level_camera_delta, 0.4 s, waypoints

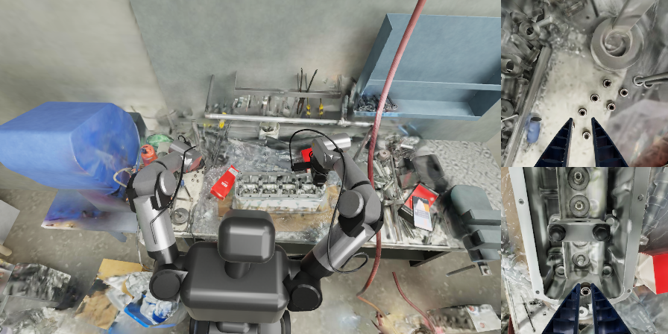R 288 1036 579, 1 100 2, 1 -2 100, 12. L -274 1148 703, -11 94 32, 95 0 33, 20. Camera 1207, 0 85 53, 100 -1 0

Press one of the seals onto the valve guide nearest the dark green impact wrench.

R498557494499500501488 L500501500500500500501
